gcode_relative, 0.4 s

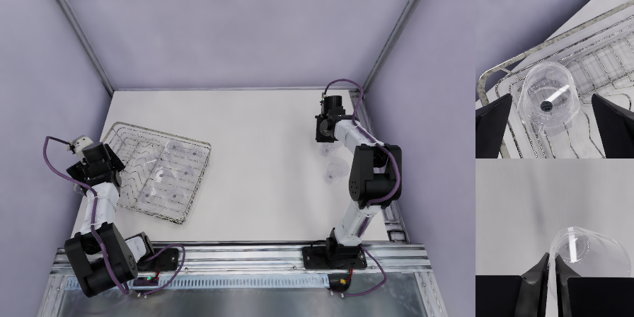R 426 -319 80, 54 -11 -83, -11 -99 6, 7. L 263 480 128, 51 65 -56, 74 -66 -9, 89. Camera -177 5 960, 51 0 -86, -1 -100 -1

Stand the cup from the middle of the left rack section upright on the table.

T1 G91 G1 X0.2 Y-0.3 Z-0.9 A0.0 B0.1 C0.0 S0.0
T2 G91 G1 X-1.8 Y0.7 Z-7.8 A-0.8 B1.3 C0.3 S89.8
